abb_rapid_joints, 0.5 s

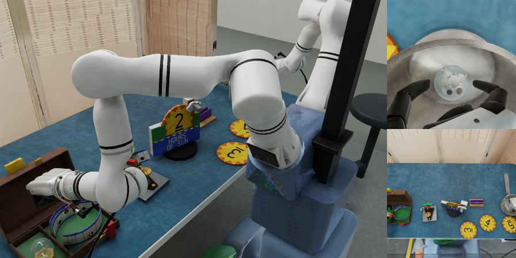R joints 37 -76 -4 -62 -46 41 -27, 438 -521 37, 3 -16 -99, 100 5 2, 67, tips 0 83 135, -10 140 158, -18 81 95, -35 85 84, -51 84 72. L joints -55 -65 41 -102 40 81 -3, 383 426 128, 20 -29 -93, 98 12 17, 26, tips 1 91 124, 20 115 156, 26 76 99, 42 76 86, 54 81 69. Camera -267 719 762, 53 -65 -55, -77 -63 0
T_ROB_R: MoveAbsJ [36.8,-75.6,-4.3,-62.4,-46.0,41.0,-27.3], vmax, fine, tool0;
T_ROB_R: g_MoveTo 67.1;
T_ROB_R: Set_thumb [0.0,83.3,134.6];
T_ROB_R: Set_index [-10.2,139.7,158.0];
T_ROB_R: Set_middle [-18.3,81.1,94.8];
T_ROB_R: Set_ring [-35.1,84.5,84.5];
T_ROB_R: Set_little [-51.1,84.5,71.7];
T_ROB_L: MoveAbsJ [-55.4,-65.0,40.9,-101.8,40.0,80.9,-2.9], vmax, fine, tool0;
T_ROB_L: g_MoveTo 26.2;
T_ROB_L: Set_thumb [1.2,91.2,123.9];
T_ROB_L: Set_index [20.4,115.4,156.3];
T_ROB_L: Set_middle [25.8,76.2,98.6];
T_ROB_L: Set_ring [41.5,76.5,85.6];
T_ROB_L: Set_little [54.5,81.3,69.0];

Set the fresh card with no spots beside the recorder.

T_ROB_R: g_MoveTo 74.1;
T_ROB_R: Set_index [-10.3,139.3,158.0];
T_ROB_L: MoveAbsJ [-53.9,-72.4,47.6,-90.1,50.1,75.1,-1.3], vmax, fine, tool0;
T_ROB_L: g_MoveTo 23.8;
